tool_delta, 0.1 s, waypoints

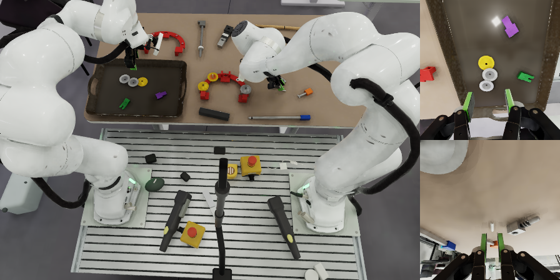R 283 1037 706, 56 82 -10, 17 0 98, 20. L -300 922 740, -8 100 0, -4 0 -100, 53. Camera 1073, -1 91 41, 100 1 0

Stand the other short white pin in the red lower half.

R503501507499500500499 L500500500500500500501
